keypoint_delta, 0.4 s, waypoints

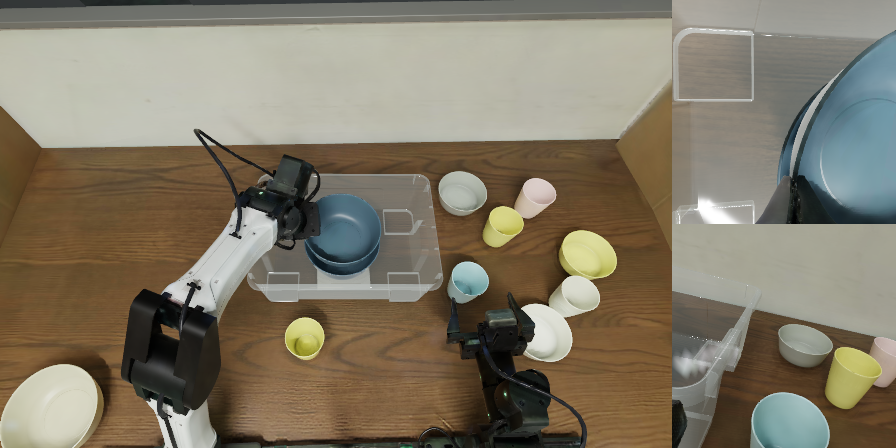R 269 701 231, -2 8 100, 97 -23 3, 93. L -63 751 413, 16 91 39, 98 -18 1, 2. Camera 883, 1 87 49, 100 -1 0

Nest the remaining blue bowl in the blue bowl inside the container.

R500500500500500500500500500 L501526493499503493508501494
